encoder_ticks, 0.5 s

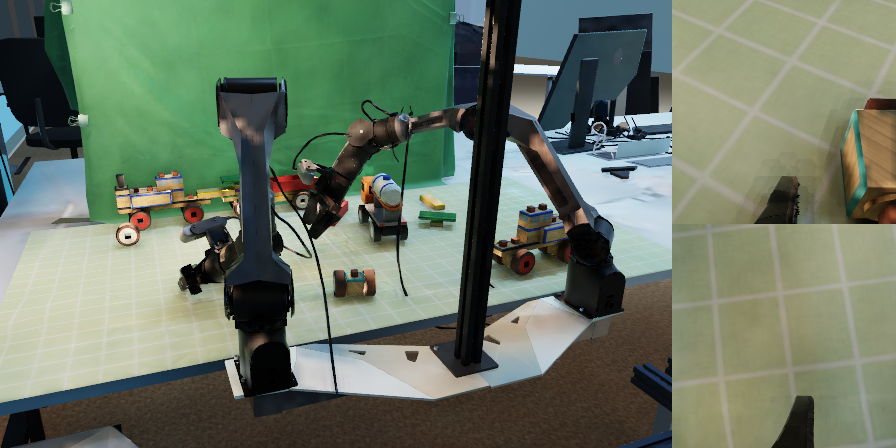R joints 41 128 -107 28 50 -57, 361 114 74, 7 52 -85, 99 -11 1, 72. L joints -12 100 -12 -44 -53 4, 300 359 19, 74 41 -54, 48 -88 0, 71. Camera -689 424 499, 88 -31 -36, -33 -94 0
2512,3502,834,2367,2619,1394,72,1910,3190,1909,1549,1446,2096,71

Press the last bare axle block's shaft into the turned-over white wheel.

2514,3492,829,2371,2625,1394,72,1929,3225,1887,1578,1410,2080,72
